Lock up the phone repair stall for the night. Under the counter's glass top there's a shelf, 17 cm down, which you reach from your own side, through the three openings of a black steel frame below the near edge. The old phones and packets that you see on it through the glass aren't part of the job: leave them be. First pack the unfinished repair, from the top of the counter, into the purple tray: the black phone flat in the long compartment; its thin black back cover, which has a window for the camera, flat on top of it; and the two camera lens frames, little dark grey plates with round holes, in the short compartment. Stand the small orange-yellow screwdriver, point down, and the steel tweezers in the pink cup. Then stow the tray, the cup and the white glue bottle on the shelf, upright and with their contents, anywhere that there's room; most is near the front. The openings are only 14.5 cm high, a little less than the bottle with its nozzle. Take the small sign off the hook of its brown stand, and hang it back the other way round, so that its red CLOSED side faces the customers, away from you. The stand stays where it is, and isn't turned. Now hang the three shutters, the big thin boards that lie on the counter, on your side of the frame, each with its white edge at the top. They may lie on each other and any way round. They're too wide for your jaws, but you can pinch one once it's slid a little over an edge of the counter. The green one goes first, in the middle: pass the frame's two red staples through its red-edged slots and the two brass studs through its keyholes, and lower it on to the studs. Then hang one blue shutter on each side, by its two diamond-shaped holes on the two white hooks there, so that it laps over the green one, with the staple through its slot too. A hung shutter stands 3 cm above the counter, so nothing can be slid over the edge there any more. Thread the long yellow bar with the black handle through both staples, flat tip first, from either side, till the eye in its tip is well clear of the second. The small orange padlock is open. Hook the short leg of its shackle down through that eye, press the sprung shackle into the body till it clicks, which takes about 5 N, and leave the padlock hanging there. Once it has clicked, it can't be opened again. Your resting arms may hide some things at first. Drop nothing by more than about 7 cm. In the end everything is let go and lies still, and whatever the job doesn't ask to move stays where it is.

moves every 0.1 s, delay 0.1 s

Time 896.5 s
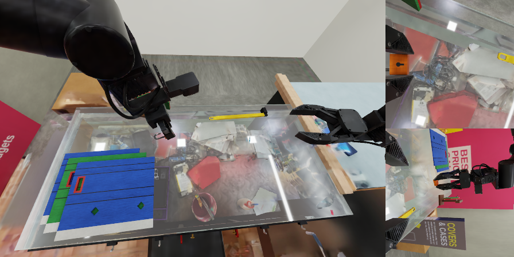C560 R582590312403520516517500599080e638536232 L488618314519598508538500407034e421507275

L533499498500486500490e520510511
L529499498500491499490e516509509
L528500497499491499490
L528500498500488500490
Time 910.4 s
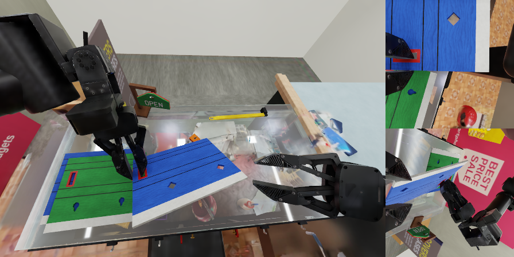C560 R535575269409535524506454589036e635498212 L470599272516581444406495465019e394541255

L498498502
L500498501
L500499500
hold
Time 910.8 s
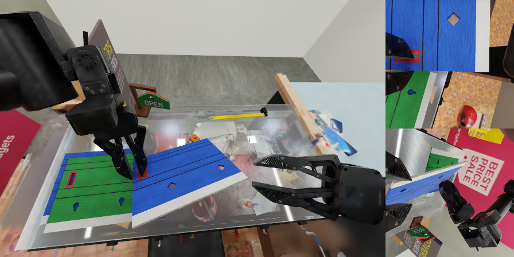C560 R535575269409535524506454588036e635498212 L470599272516582445406494465019e394538256

R499501499505498499492
R499504498510496498492
R499506498514495497494
R500507497517494496500
R499506496518494496500
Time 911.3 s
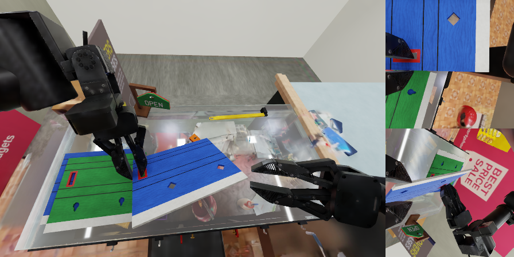C560 R535577267409535524498440580029e636500211 L470598272516582444407495465019e394538255

R499506497517494496500
R498506496517494496500
R498506497517494497500
R489505499510496498500
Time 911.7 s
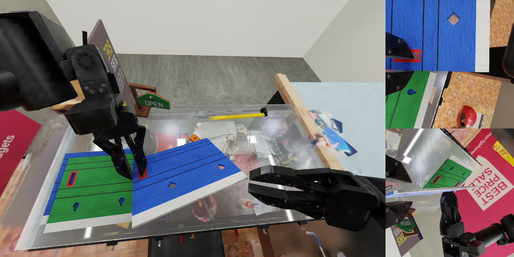C560 R535580265409535524487422561029e636502210 L470598272516582444407495465019e394538255

R482504501503499499500
R481503499501499500500
R488502498
R491502498
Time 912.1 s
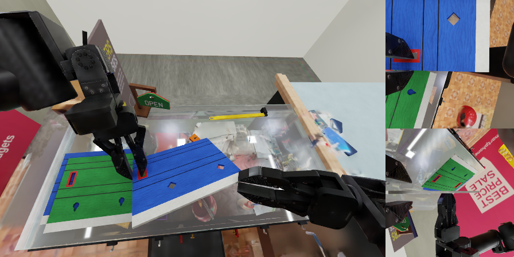C560 R529582266409534525484418555029e638506212 L470598272516582444407495465019e394538255

R491502499
R490502499
R491502499
R492502499
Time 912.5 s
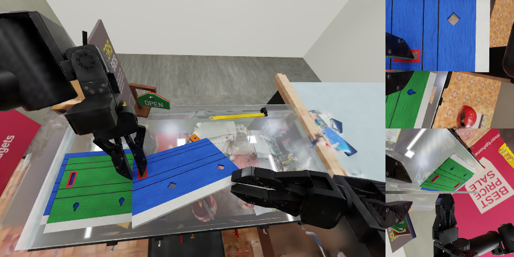C560 R526583266409534525484418555029e638508214 L470598272516582444407495465019e394538255

R492502499
R492502499
R494501499
R497500499500499501471
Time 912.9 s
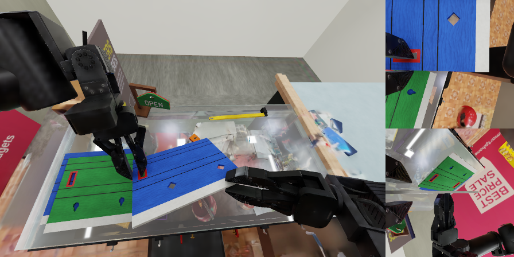C560 R523583266409534525484418555029e639511215 L470598272516582444407495465019e394538255

R499500499500499501471
R500500499500500500481
hold
hold
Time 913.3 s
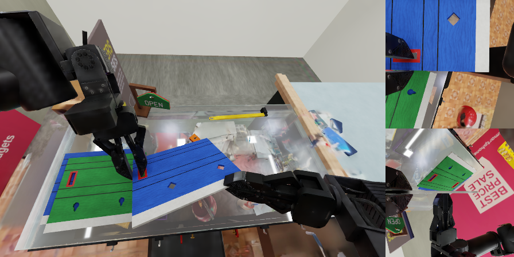C560 R523583266409534524484418555005e639511216 L470598272516582444407495465019e394538255

hold
hold
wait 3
L500500500499500500514
L500500500499500500507
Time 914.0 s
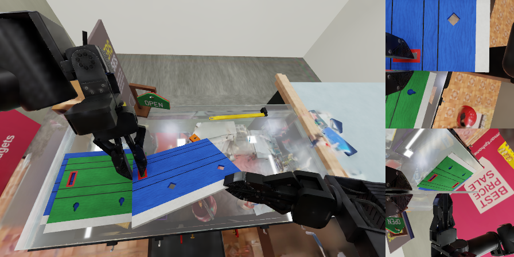C560 R523583266409534524484418555005e639511216 L470598272516581444407495465019e394538255

hold
hold
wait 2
L497489509
L495476517
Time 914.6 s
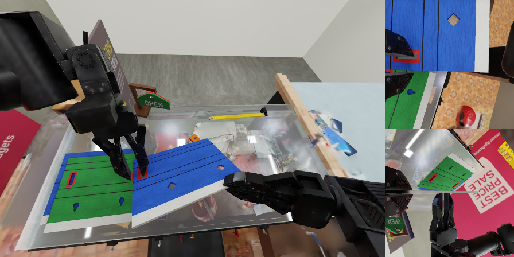C560 R523583266409534525484418555005e639511216 L469598272516581443406494465025e394538256

L498481515
L492484517503500498510
L484482520504501497510e498481500
L483481522505500497508e498478500
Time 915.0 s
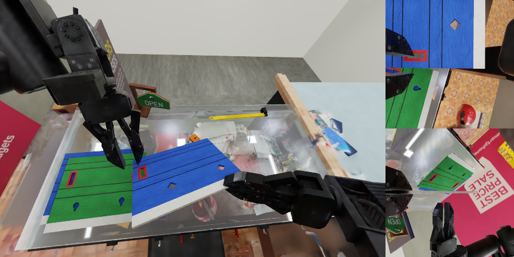C560 R523583266409534525484418555005e639510215 L466589279518581444406498466032e394535256

R510501500501501499496 L476497517507502497500
R519502501502502498496 L471511511508504495500
R525504502502504498496 L467520507508503494500
R517503501501503499496 L478514505505501496500
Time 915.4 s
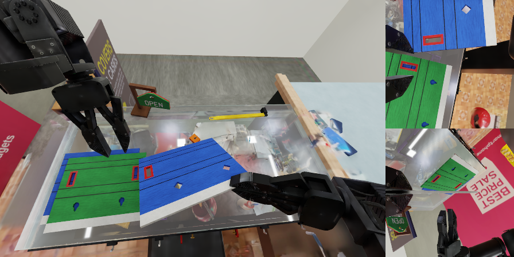C560 R527584266410535527484417554005e638507213 L457590284520585452404506472034e392532254

R523504501502503498496 L478513505505502496500e495495493
R532504501503504497496 L474515508507506495500e496495495
R539506503503506496496 L465517511508506496500
R526504502502504497496 L477512508505503497500
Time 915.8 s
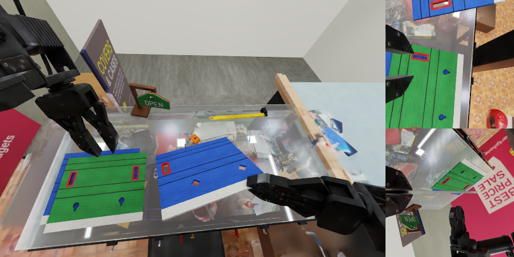C560 R538585266413536532484416551005e635501208 L447596287523588458403516480034e390532251

R526504501502504497496 L478514506505503497500
R532503501504504497496 L474516508507507497500e501499502
R539505503504505496496 L468518509507507497500e502500504
R527503502503504498496 L477511508505505499500
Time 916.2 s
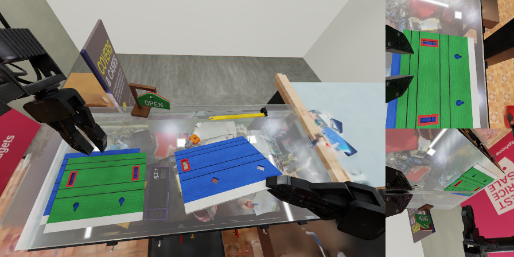C560 R550586266416538538483414549005e632495204 L437602289525590464403523490034e389534251

R527503502503504498496e494489497 L478511505506503500500
R532503501503505497496e493488497 L473515503508505501500
R539506501503505496496 L467516502509505501500
R527504501502504498496 L478511501506503500500
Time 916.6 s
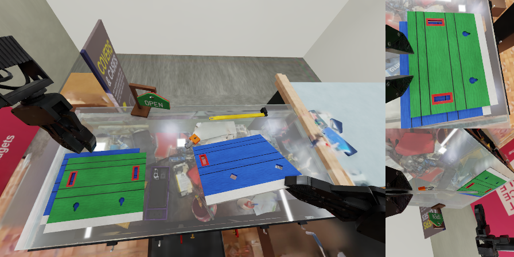C560 R562587267420539545483412545005e630491201 L426608292522594472403522500034e389535249

R527504502502504497496 L482508495506499503500
R532503501503504497496 L479509491508497506500
R539504502504505496496 L476508487509496506500
R527503501503504497496 L483506490506498504500
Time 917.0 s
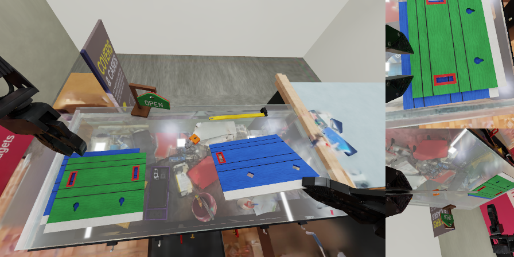C560 R574589267424540551482412543005e629490199 L418612290516597482401517502034e385537242

R527503501503504498496 L487504488505496505500
R533503502504505498496 L488503486506494507500
R539504502504506496496e499498502 L485503483507494507500
R527503502503504497496e499497503 L489502487505496505500
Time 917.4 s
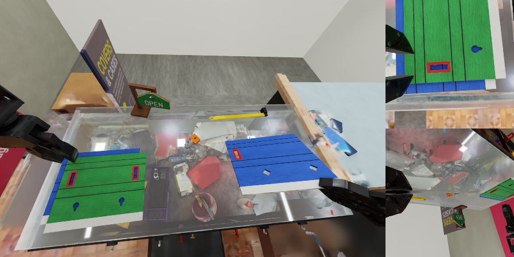C560 R586590267428540557481410539005e628489198 L412614286509599492400508497034e380535230

R527504500502503497496 L491501489503496504500
R530504501503504497496 L493501491503496504500
R532504501503505497496 L492501490504496504500
R526503501503504498496 L494501492503497504500
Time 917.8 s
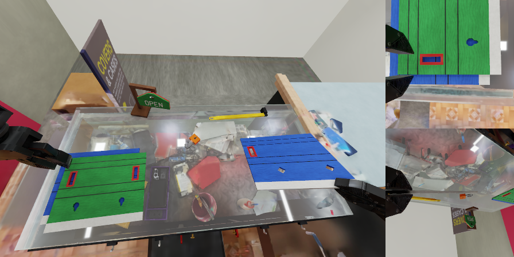C560 R598591267433541562480409537005e628489198 L409615282503600498400503492034e378532221

R516502501502502499496 L495500494502498503500
R513501502502501499496 L498500498
R513501502502502499496
R513501501
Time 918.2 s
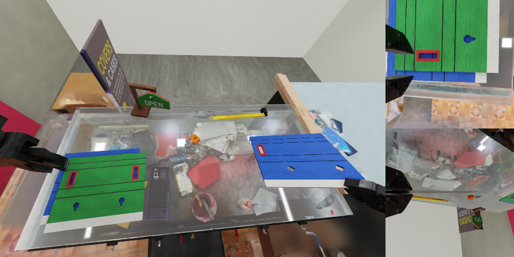C560 R604592267436540565479409535005e629490198 L408615280500600500401500490034e377531217

R510501501501501499496
R508501501501501499496
R508500501
R509500501502501499496
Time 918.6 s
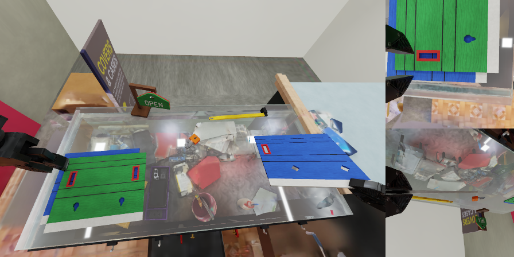C560 R608592267437540567479409535005e629491198 L408615280500600500401500490034e377531217

R508501501
R506501501e501499504
R503500501e500498504
hold
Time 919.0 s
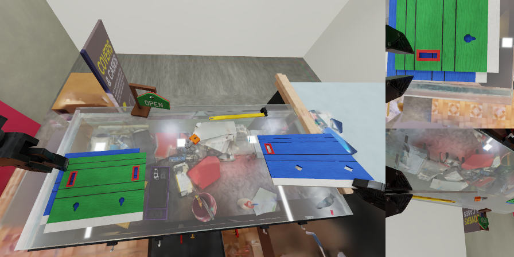C560 R610593267438540568478409534005e629491199 L408615280500600500401500489034e377531217

R501499502
R501499503
R501499502
hold
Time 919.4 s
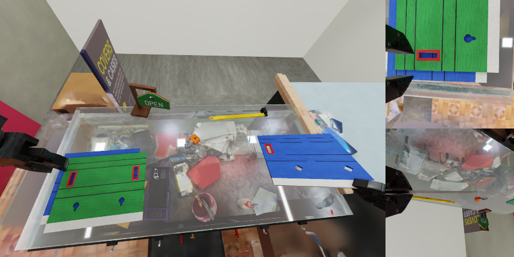C560 R611593267438540568478409534005e630491199 L408615280500600500401500489034e377531217

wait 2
L501506492
L501511486
L501511484
L501510488
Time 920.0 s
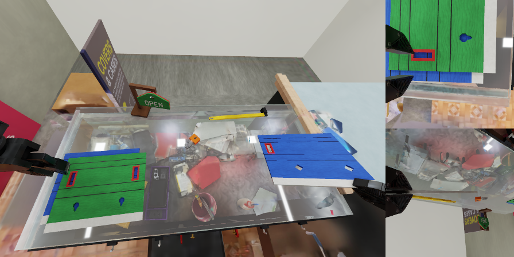C560 R611592268438540568478408534005e630491199 L408617277500600501401500489034e377530215

L501510491
L500509492
L500507494
L500507496
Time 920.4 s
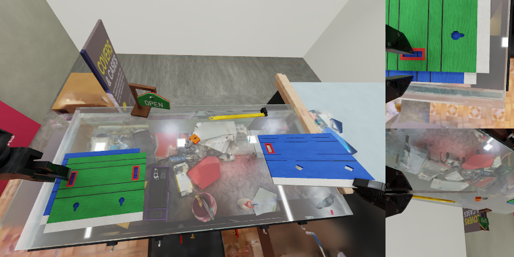C560 R611592268438540568478408534005e630491199 L409621274500600501401500489034e377530213

L501507498
L501508498
L501508499
L501505499
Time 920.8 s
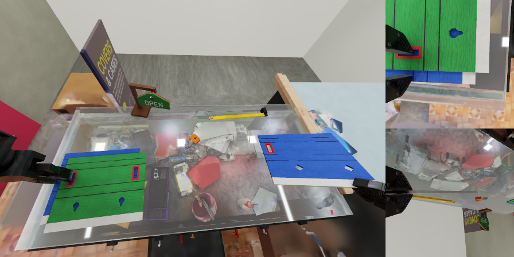C560 R611592268438540568478408534005e630491199 L408623274500600501401500489034e377530213

L501502500499501500490
L501501500499501500490
L501501500499500499481
L500501499500500499481
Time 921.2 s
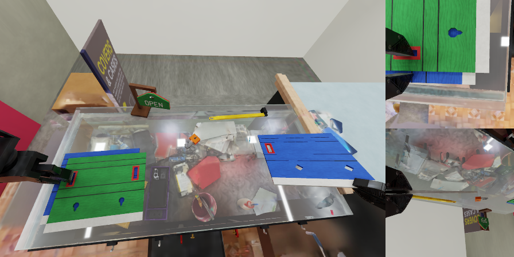C560 R611592268438540568478408534005e630491199 L409624274500600500401500490026e377530213

L500501499500500500485
L500500499500500500490
L500500500500500500490
L500501500500500500490
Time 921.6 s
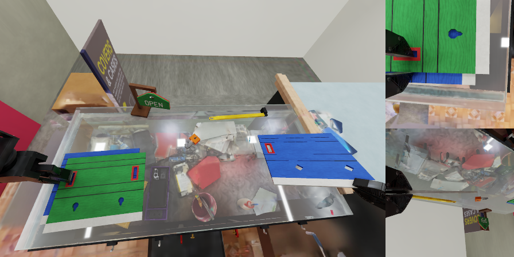C560 R611592268438540568478408534005e630491199 L409624274500600500401500490024e377530213

L500501499
L500500499
hold
L500501500
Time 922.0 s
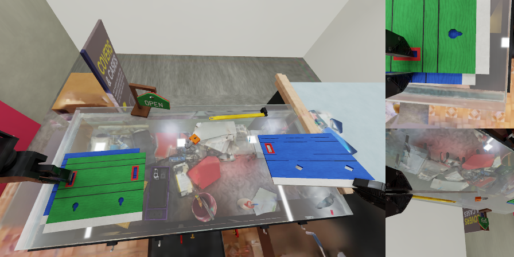C560 R611592268438540568478408534005e630491199 L408624274500600501401500490024e377530213

L506492497499497500490
L511484495498493500490
L522487491498487500490
L528494489499482500490
L532499480498482500490
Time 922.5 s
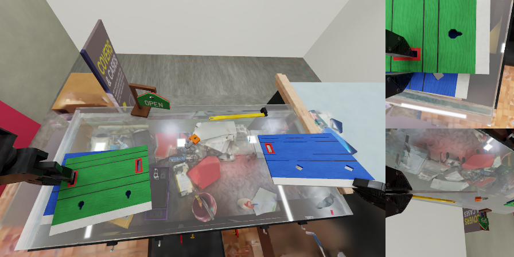C560 R611592268438540568478408534005e630491199 L414620272499600499403499475024e377529210

L531500477498482501490
L528500471499482500490
L524500466499482500490
L513500476499489500490
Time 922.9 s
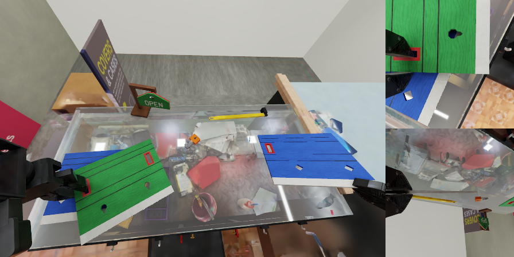C560 R611592268438540568478408534005e630491199 L426619263499600498414498449024e377526203

L506501474500491500490
L501501470501487500490
L502501466500488500490
L499502472500490500490e508477477
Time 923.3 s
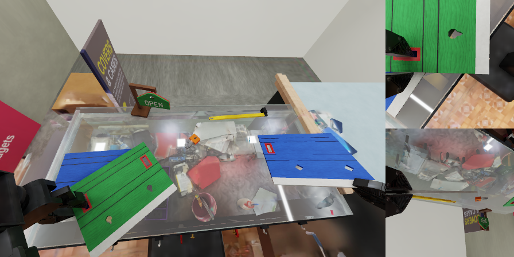C560 R611592268438540568478408534005e630491199 L428620253499600499424499435024e378521194

L498503476500493499490e507479482
L496504478499495500490
L497503483499495500490
L499502488499496500490
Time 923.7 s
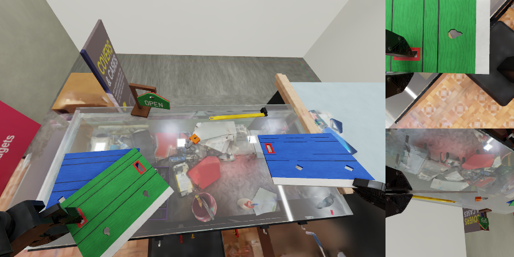C560 R611592268438540568478408534005e630491199 L427621245500600500431500428024e381514186

L499501492
L500503494500498499490
L500506495
L500507495
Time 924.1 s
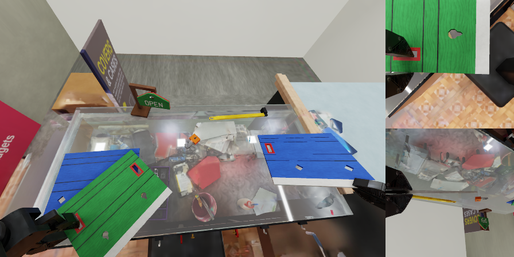C560 R611592268438540568478408534005e630491199 L427622242500600500433500425024e382512184

L500507496
L501506497500499500490
L501503498500499500514
L502501498499500499507
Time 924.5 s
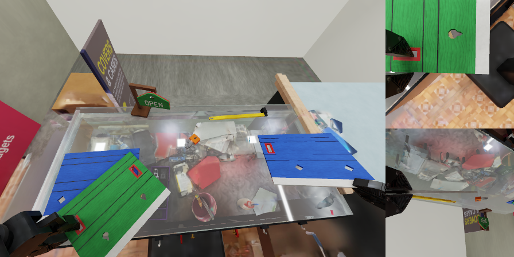C560 R611592268438540568478408534005e630491199 L426624241499600500434500424025e382512184

L502501499499500499505
hold
hold
hold
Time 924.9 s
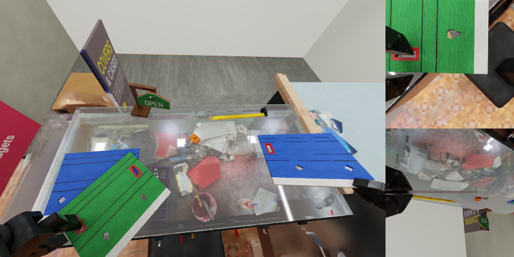C560 R611592268438540568478408534005e630491199 L427624241500600500434500424031e382512184

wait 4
L501485500
L501469501
L509474516506498495505
L517486529510496490505
L515493523507497492500
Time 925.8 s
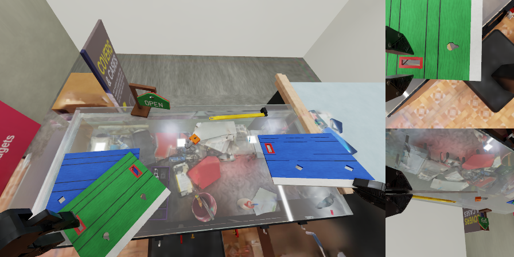C560 R611592268438540568478408534005e630491199 L431616244506600503436507423033e384510180

L517496522507496491500
L525497525509495487500
L517498516506497491500
L517498512507497491500
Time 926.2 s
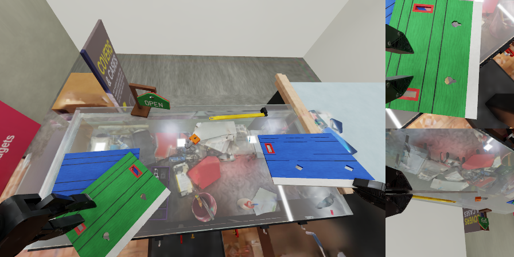C560 R611592268438540568478408534005e630491199 L439614253521597515443524421035e384512179

L525497514510495487500
L527498510510493486500
L527498506510493487500
L527499501510493487500
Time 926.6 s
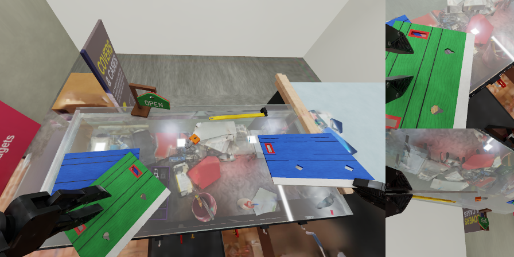C560 R611592268438540568478408534005e630491199 L449613259536588531456545423035e385513177

L527499496509493486500
L525500491509493486500e503492497
L524500489509493486500e502494500
L523502482508493486500
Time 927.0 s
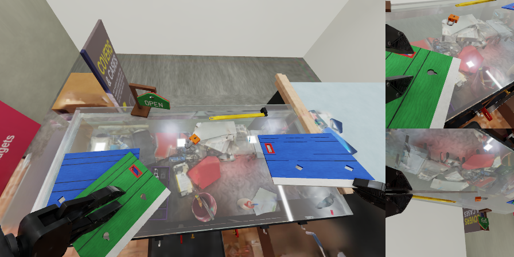C560 R611592268438540568478408534005e630491199 L459611260548573549474565429035e386512175

L522502481509492486500
L520503477508491487500
L520503474508492487500
L518503471509492486500
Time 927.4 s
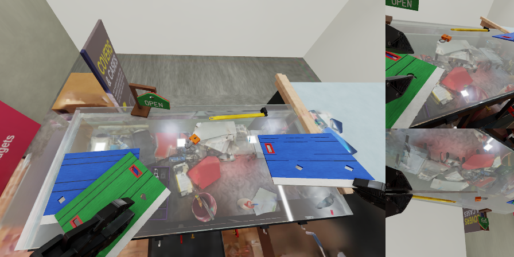C560 R611592268438540568478408534005e630491199 L467611254553553566496579439035e385514177

L515504469509492487500
L511505466508491488500
L510504465509491487500
L505505463509492488500e496595608
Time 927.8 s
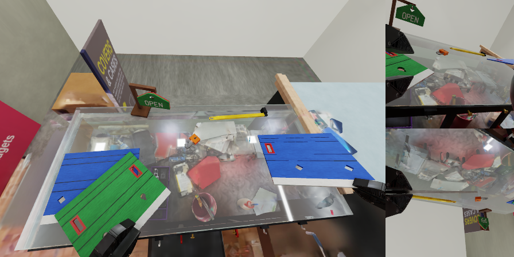C560 R611592268438540568478408534005e630491199 L470611243549533581520586453035e381528187

L504505459511494489500e512593581
L511504464506497490500e516564533
L502506461504494491500e517547499
L489507462504491492500
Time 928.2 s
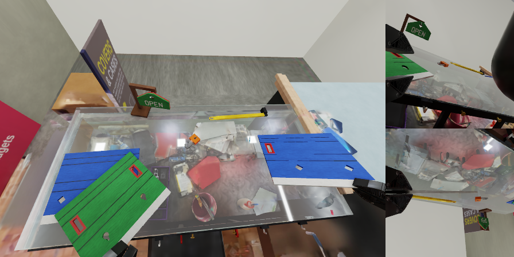C560 R611592268438540568478408534005e630491199 L469612234543516589534588468035e381552209

L488508467503492494500
L478509469503491497500
L471509469502490498500e506480434
L467509469502490498500e509475431
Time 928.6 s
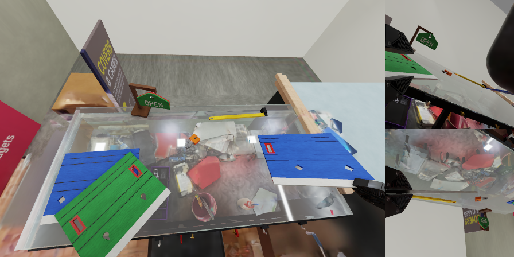C560 R611592268438540568478408534005e630491199 L465614226535506593544587478035e384557197

L465509468502490499500e512472431
L470508471501492500500e511474444
L469508472500493502500e512474448
L471507475499494502500e512475456
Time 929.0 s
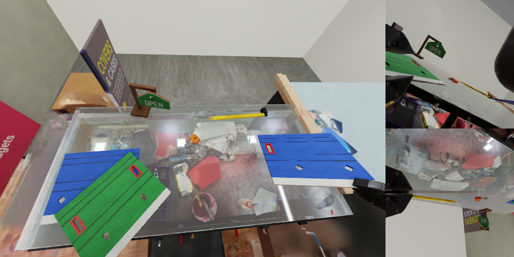C560 R611592268438540568478408534005e630491199 L460615221528501596549586485035e387553182

L477506479499495502500e511480466
L486505484498497501500
L493502491500498500500
L493501495501498500500
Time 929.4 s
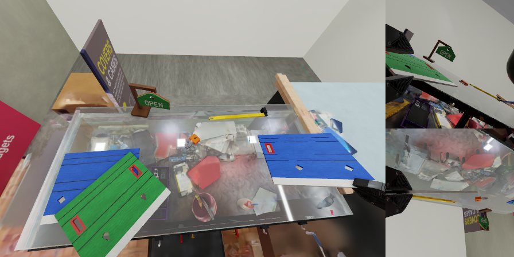C560 R611592268438540568478408534005e630491199 L452617215522501597548587488035e390547171

L493501495
L494500495500498500500
L496500496e508494487
L498500498e506496490
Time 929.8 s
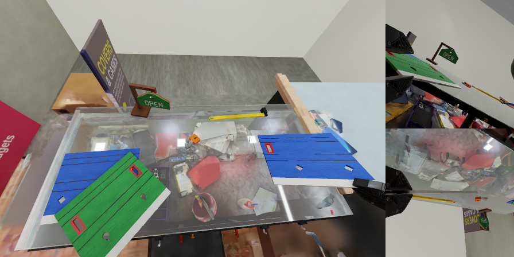C560 R611592268438540568478408534005e630491199 L450618214520500598549587490035e392546167

L498500498
hold
hold
hold
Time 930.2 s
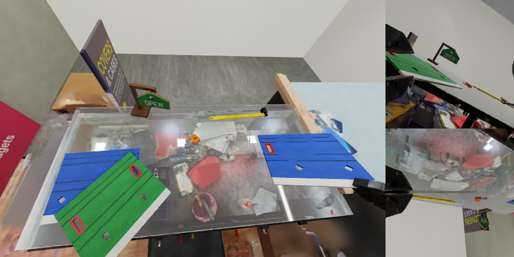C560 R611592268438540568478408534005e630491199 L449618213520501598549587490035e394545164

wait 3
L500502501502500505492
L501504502502499510492
L501507503503499515494
L501507503503499517500e519496477
L500508503503499519500e522495474
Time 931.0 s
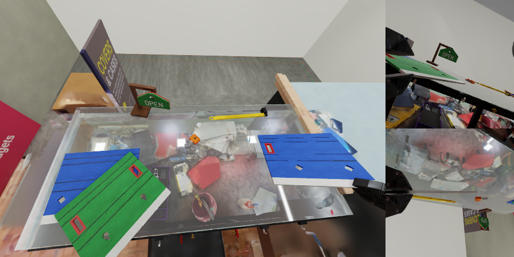C560 R611592268438540568478408534005e630491199 L450620214520500598534594493029e396545161

L498508501503498520500
L499508501503498518500
L500508503503498517500
L504505512502499511500
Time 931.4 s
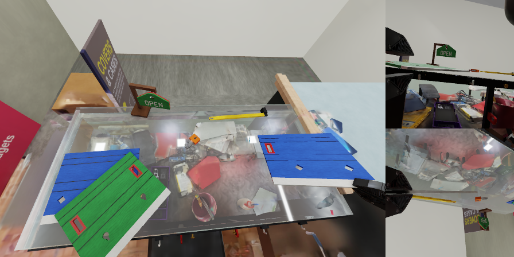C560 R611592268438540568478408534005e630491199 L450623215518501598504600498029e404544153

L506502518501499504500e510503493
L506500518e508502494
L502500511501499501500
L503499509
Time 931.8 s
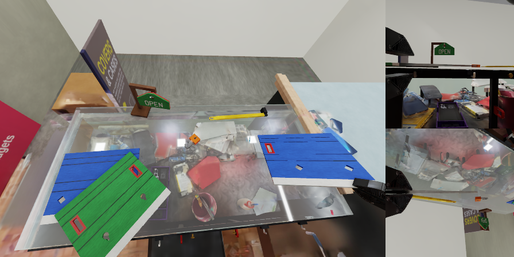C560 R611592268438540568478408534005e630491199 L452624220518501598500600499029e407546151

L503499510
L503499510
L503500508
L504499508
